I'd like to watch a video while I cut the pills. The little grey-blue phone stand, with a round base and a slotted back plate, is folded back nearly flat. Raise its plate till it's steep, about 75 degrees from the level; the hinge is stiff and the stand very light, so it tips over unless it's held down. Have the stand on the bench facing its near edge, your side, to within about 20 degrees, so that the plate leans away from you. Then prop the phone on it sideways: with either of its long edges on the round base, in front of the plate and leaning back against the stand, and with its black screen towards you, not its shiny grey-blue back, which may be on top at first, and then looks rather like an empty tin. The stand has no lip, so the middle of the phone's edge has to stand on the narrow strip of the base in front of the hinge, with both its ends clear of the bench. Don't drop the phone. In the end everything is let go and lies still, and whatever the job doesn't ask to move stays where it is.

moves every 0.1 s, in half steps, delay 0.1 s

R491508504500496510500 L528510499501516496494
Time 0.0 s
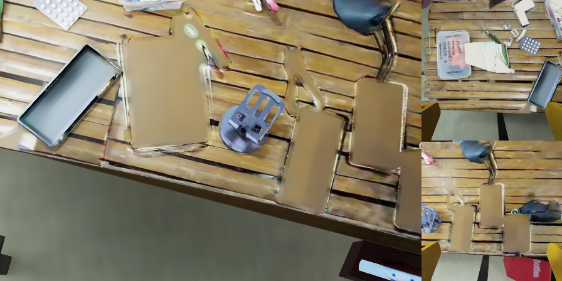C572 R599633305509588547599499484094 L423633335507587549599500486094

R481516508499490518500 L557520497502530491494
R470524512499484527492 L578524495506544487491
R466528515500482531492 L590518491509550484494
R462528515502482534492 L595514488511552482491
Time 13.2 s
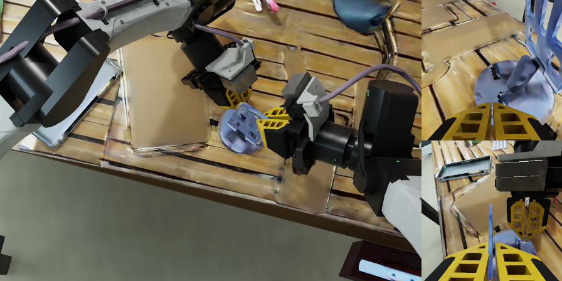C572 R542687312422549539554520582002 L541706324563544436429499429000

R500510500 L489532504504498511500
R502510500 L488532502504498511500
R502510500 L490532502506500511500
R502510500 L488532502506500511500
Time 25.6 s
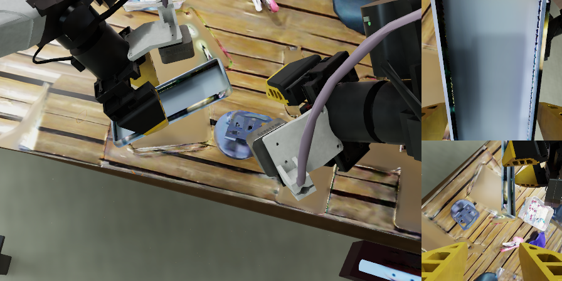C572 R538638300457586527445451567044 L507672311566565463510443418077

R511476514518500488500 L551426478492526457490
R506478511515500493500 L553428478492528457490
R504476509513500495500 L539434480493522463490
R502478508512500498500 L535436483495520464490
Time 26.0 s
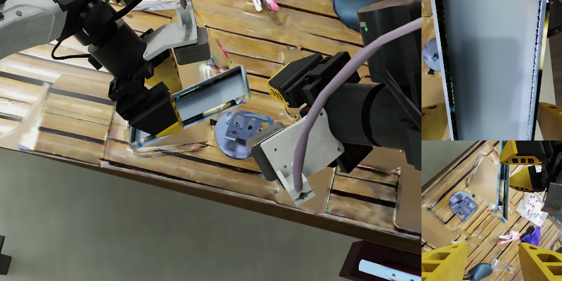C572 R539637301460587530443451566044 L513670308569556454496440420077

R501482506510500498500 L532434486496518466490
R500490502506500499500 L534436485496518466490
R500492502 L532438486496516466490
R500494502 L532438486494516467490
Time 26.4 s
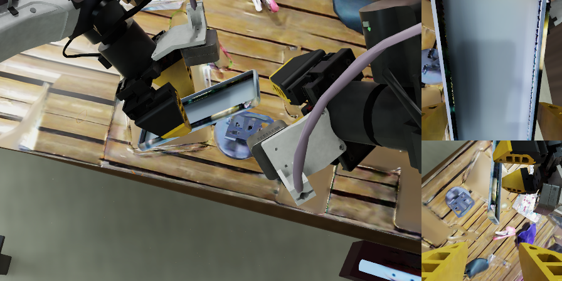C572 R539636301462586533442449564044 L516668307569552450489439422077

R498496500 L532438486494516467490
L528438488496516468490
L522440490497512472490
L517442493497510474490
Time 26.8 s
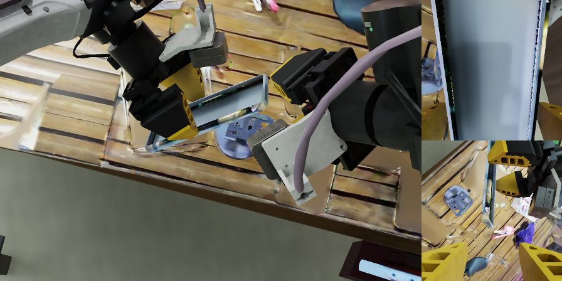C572 R539635301461586534442449564044 L518667306569548446482438423077

L515444493497508476490
L513446495497508476490
L513448495498506478490
L511454494496506480490
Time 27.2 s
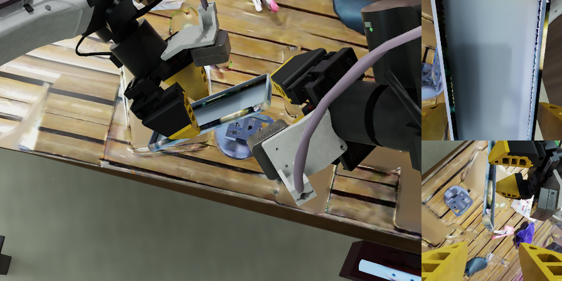C572 R539635301461586534442449564044 L519664306571545445478440423077

L507468493495504487490
L503476495496502491490
L501486496497502494490
L500492498
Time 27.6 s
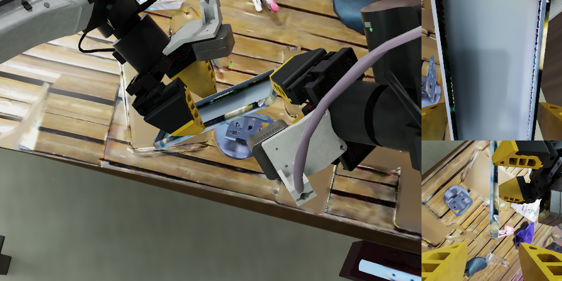C572 R539635301461586534442449564044 L520661306572539443474439425077

L500494500
hold
hold
hold
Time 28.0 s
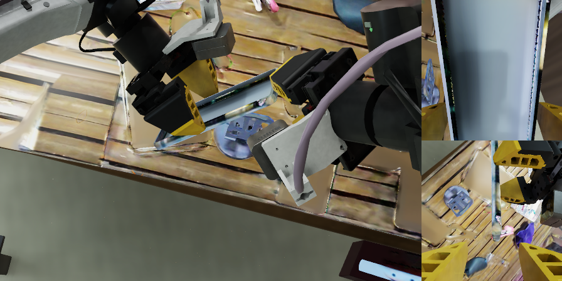C572 R539635301461586534442449564044 L520660305572539443473439425077

hold
R490518510500498498500
R481534518497498496500
R483544516495498493500
R488560512488500490494
R490564514488502490494
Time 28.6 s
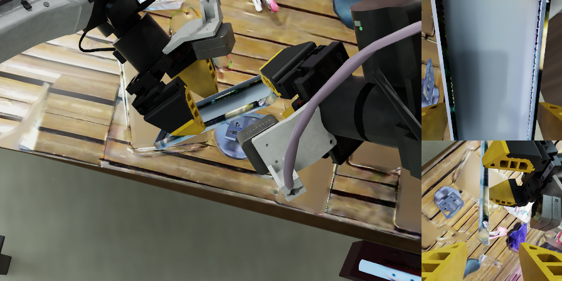C572 R535636304459584536442445560042 L520660305572539443473439425077

R492562512488502490500
R498556509488502492500
R499550506488502492493
R499550506490502492493
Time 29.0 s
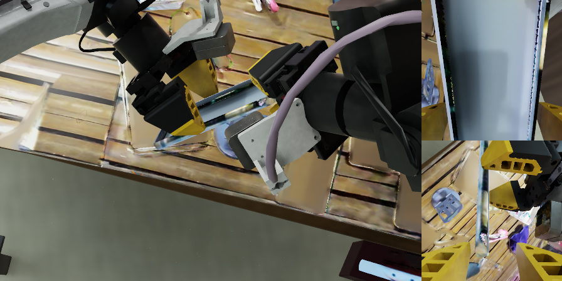C572 R534640306460584536441446561036 L520660305572539443473439425077

R497550507490502492500
R497552507488502492500
R499552506488502492500
R501550504488502492500
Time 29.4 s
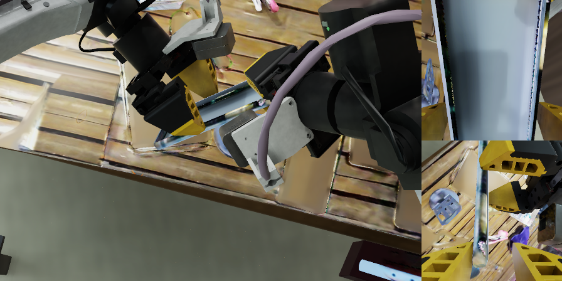C572 R532642307460584536442446561033 L520660305572539443473439425077

R502544502490502492500
R502540502490502492500
R504538501491502494500
R504536499491502494500
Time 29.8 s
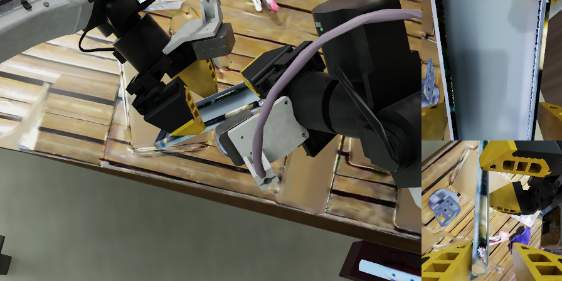C572 R532643307460584536442446561033 L520660306572539443473440425077

R504536499490500492500
R504528499493500493500
R504518499495500495500
R504510497
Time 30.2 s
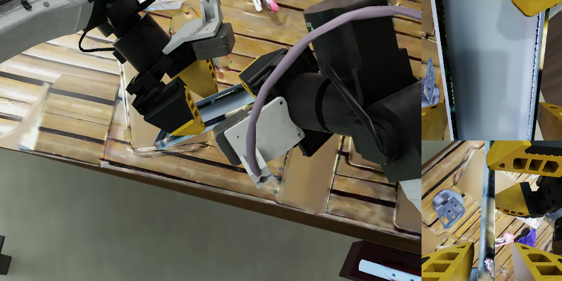C572 R532647307463587533441450563033 L520660306572539443473440425077

hold
hold
hold
hold
R500500500500500500467
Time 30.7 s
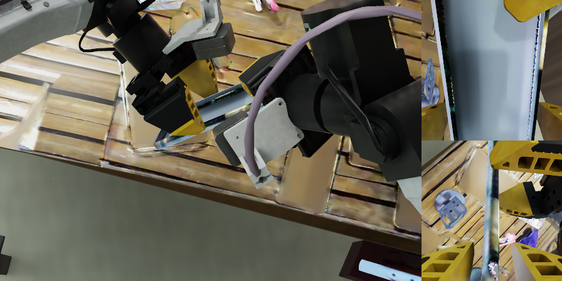C572 R533647307463587533441451563033 L520660306572539443473440425077

R500500500500500500467
R500500500500500500490
R500500500498500500490
R500500500498500500490
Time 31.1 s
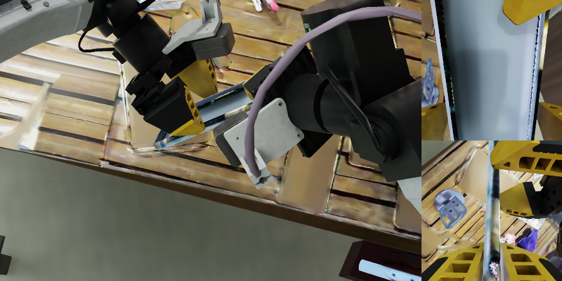C572 R533647307463587533440450563011 L520660305572539443473439425077

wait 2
L500500500502500500519
L500500500502500500519
L500500500502500500516
R497488505507500505490
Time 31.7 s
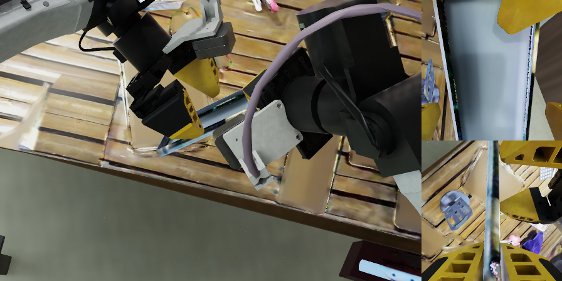C572 R533649306465589529439454565011 L521660306572539443473440425094

R496484503507500505490
R496484503507500505490
R500486500505500503490 L476492515500496502500
R500486500505500503490 L453480529501494504500
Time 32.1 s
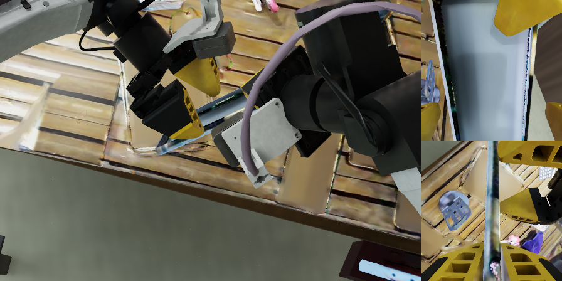C572 R533649307464588530439453564011 L520660305572539442473439425094

R507500497492510512490 L440472538505486507500
R517512493481518518490 L441470544513478506500
R522528490468524522490 L441476530513470514500
R521538484460526526490 L436488518509464525500
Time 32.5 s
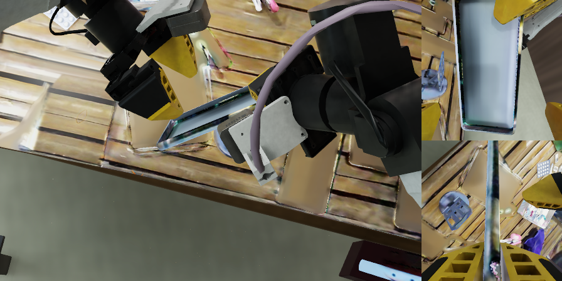C572 R536649307462587530447453571011 L511653311577542452481443420094

R519540480457526529490 L434506515500458533500
R516542477453526529490 L432516519497454537500
R514542475453526531490 L433520523495450538500
R512544477453526531490 L432520525495448538500
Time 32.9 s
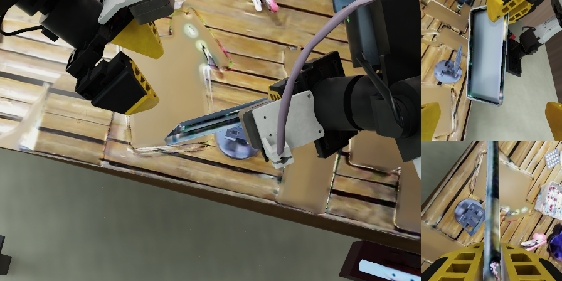C572 R541654306455587521465461585011 L501648313580552470502447415094

R512544477451526532490 L451526520493462530500
R512544477450526534490 L470532516492474524500
R510544478450526534490 L484540511489484518500
R510542478450526536490 L487540509489490516500
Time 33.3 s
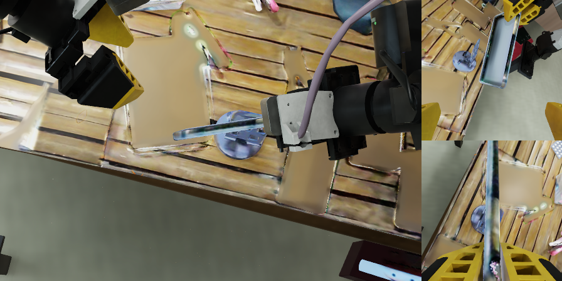C572 R546660304447584512484476596011 L497647314579558481518449416094

R508540478452526536490 L489536506490492512500
R508538478452526538490 L489534506492492512500
R508536478450526538490 L491530506492494510500
R508534480452528538490 L495518505495496507500
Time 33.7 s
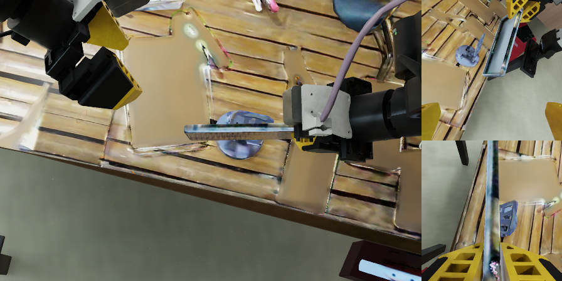C572 R550666302438579505501494600011 L495649315577561482522448418094

R505538485456526537490 L498512502
R502544487460524536490 L500510502
R496556491467518531490 L500508500
R493560495474512525490 L500506500
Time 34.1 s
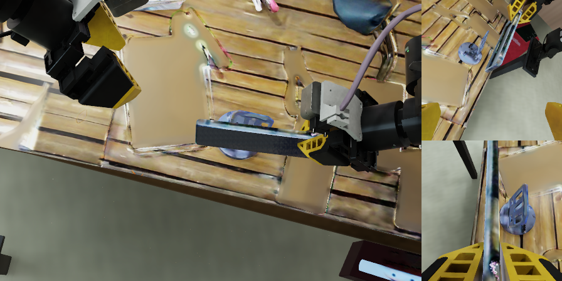C572 R553674300431572500513513598011 L495651315576562482524447419094

R491550498482508522490
R489542498485506519490
R487536498489504516490
R487532496489504516490
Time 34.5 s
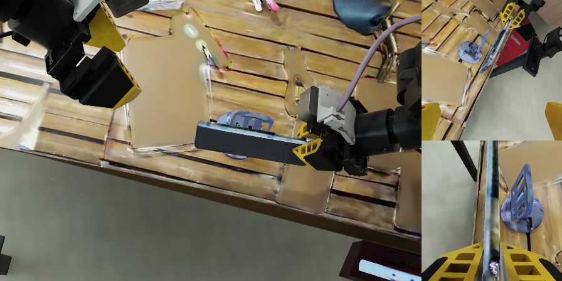C572 R554682302429570500515516598011 L495651315576562482524447419094

R488528492489504516490
R488522492489504516490
R489520494489504514490
R489520494489502514490
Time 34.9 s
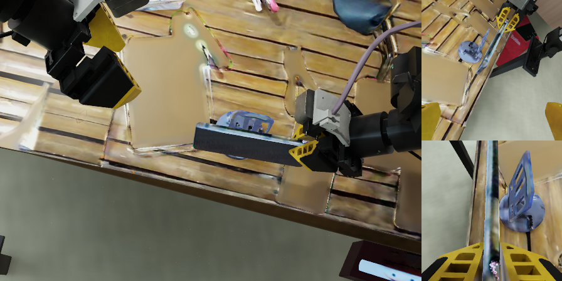C572 R554686302428570500515516597011 L495651315576562482524447419094

R488520492489502514490
R488520492490502514490
R488514492490502514490
R488508490490502514490
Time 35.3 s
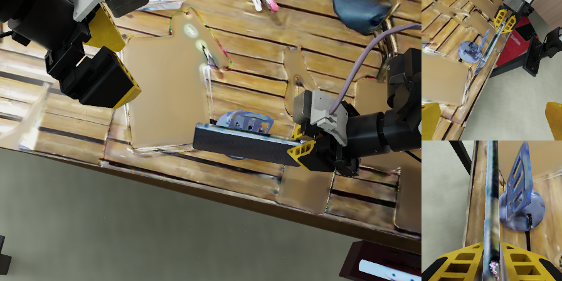C572 R554688302428570499515517597011 L495651315576562482524447419094

R488506490490502514490
R488506490490502514490
R488504490490502514490
R488506490490502514490
R490502492492502512490
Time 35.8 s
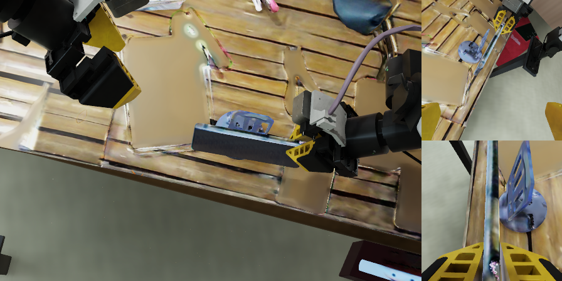C572 R553689302427568498515520597011 L495651315576562482524447419094

R493498495498502509490
R496496499
hold
hold
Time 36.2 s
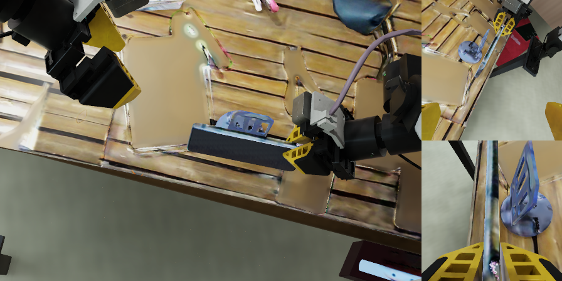C572 R552689301424565498516522596011 L495651315576562482524447419094

hold
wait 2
R499508504
R497512507
R497514507502500500490
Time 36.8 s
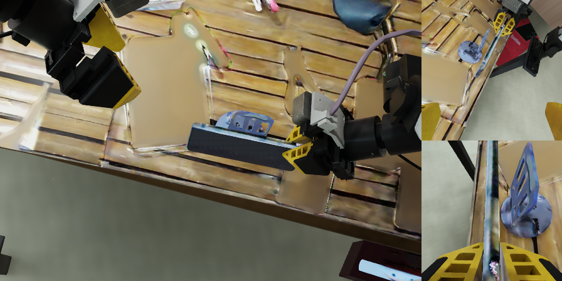C572 R552689302424565499516520597011 L495651315576562482524447419094

R496516503
R494518503
R494514501
R496514501
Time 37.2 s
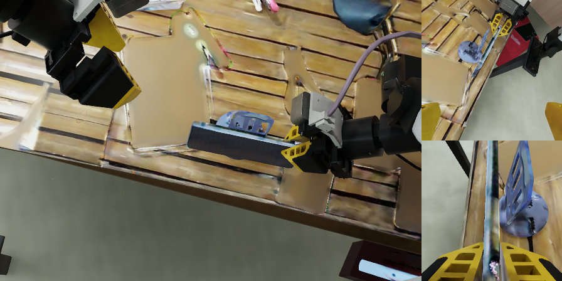C572 R552692303424565500516519597011 L495651315576562482524447419094

R496514501
R496512501
R496508499
R496504499
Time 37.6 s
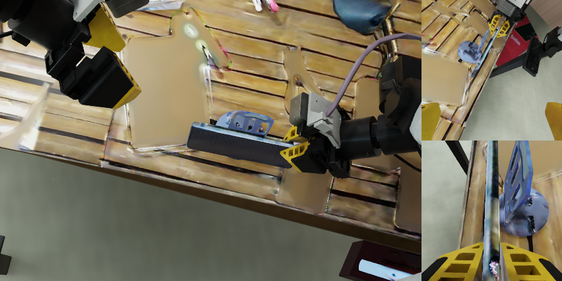C572 R552693303424565499516519597011 L495651315576562482524447419094

R496504499
R496504499
hold
hold
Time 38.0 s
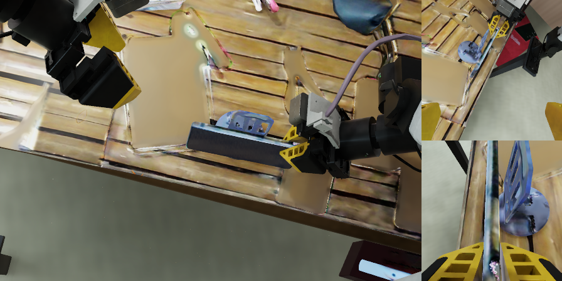C572 R552694303424565499516520597011 L495651315576562482524447419094

hold
hold
R496500501
R496500503
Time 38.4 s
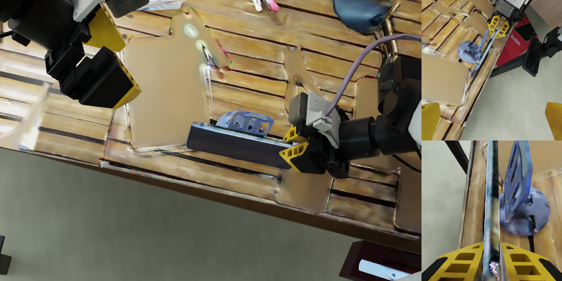C572 R552694303424565499516520597011 L495651315576562482524447419094

R496502503
R495502505
R496502503
R498504500
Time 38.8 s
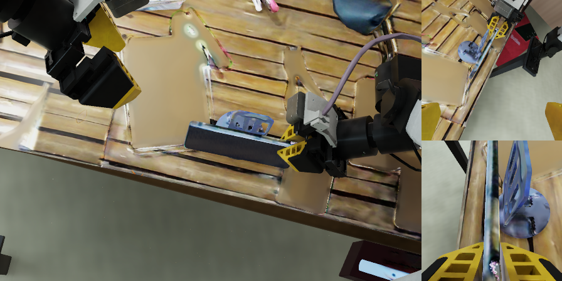C572 R551694303424565499516520597011 L495651315576562482524447419094

R500506500
R500506500
R500504500
hold
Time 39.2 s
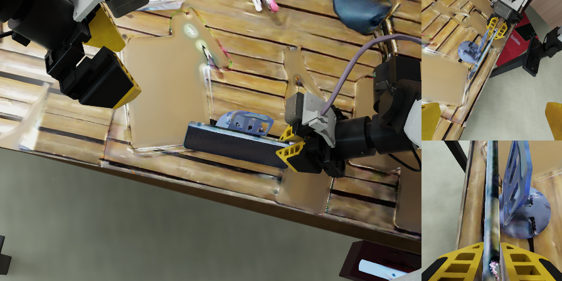C572 R551695303424565499516521596011 L495651315576562482524447419094

hold
hold
R500500500500500500526
R500500500500500500526
R502502500500500498518
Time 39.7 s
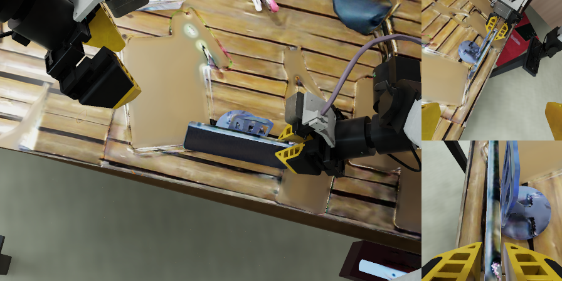C572 R551694304423563499516521596035 L495651315576562482524447419094

R506506499
R506508499501500494500
R506508499501500494500
R526488497499500494506
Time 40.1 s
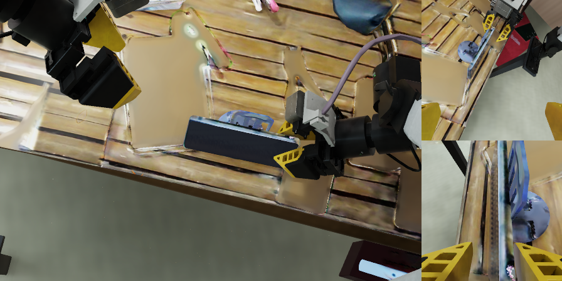C572 R551694304422563500516520597035 L495651315576562482524447419094

R546468495499500494506
R562442506505498495507
R574424523517498495500
R572408523519494494500
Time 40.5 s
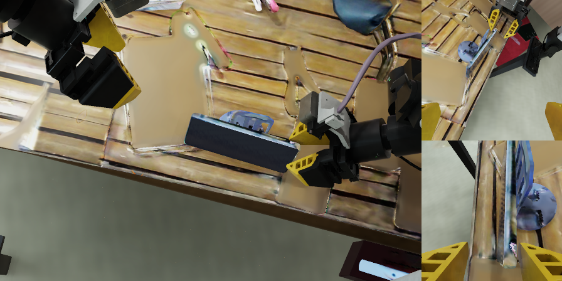C572 R557687301422562496518528594045 L495651315576562482524447419094

R571398519521494492500
R552428518521492492500
R534464516521492492500
R518486507515494493500
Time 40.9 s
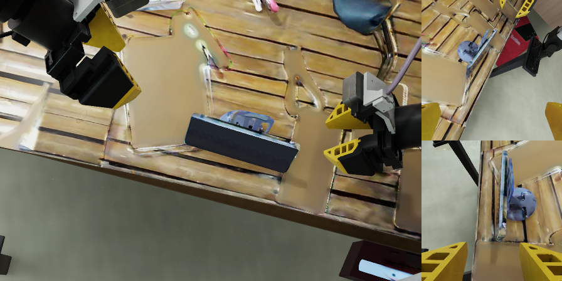C572 R564676303422563498517525595045 L495651315576562482524447419094

R513490506511496494500
R513490506509498494500
R513490506509498494500
R511490506507498495500
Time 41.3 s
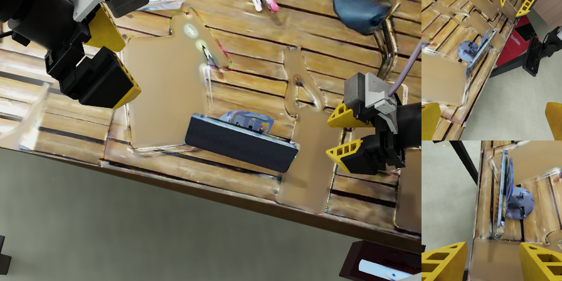C572 R565676304423564498516522596045 L495651315576562482524447419094

R507490503506500497500
R502494502
R502496500
hold
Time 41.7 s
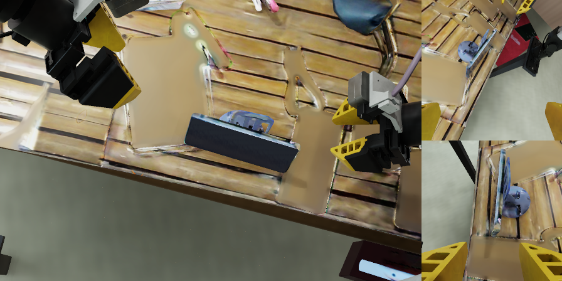C572 R566675304424565500516519597045 L495651315576562482524447419094

hold
hold
hold
hold
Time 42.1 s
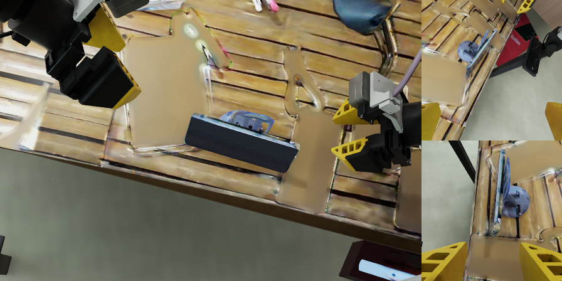C572 R566675304424565500516519597045 L495651315576562482524447419094

hold
hold
hold
hold
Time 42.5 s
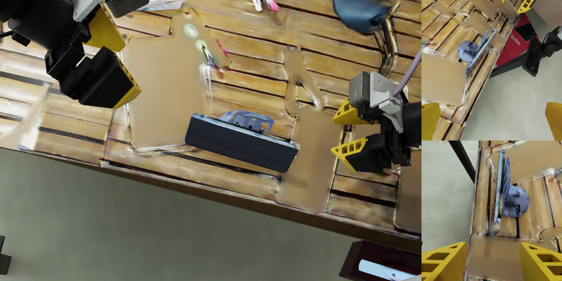C572 R566675304424565500516519597045 L495651315576562482524447419094

hold
hold
hold
hold
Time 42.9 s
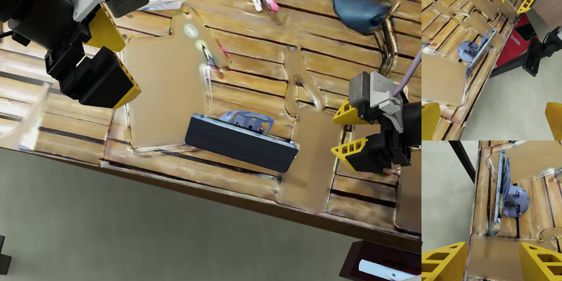C572 R566675304424565500516519597045 L495651315576562482524447419094

done
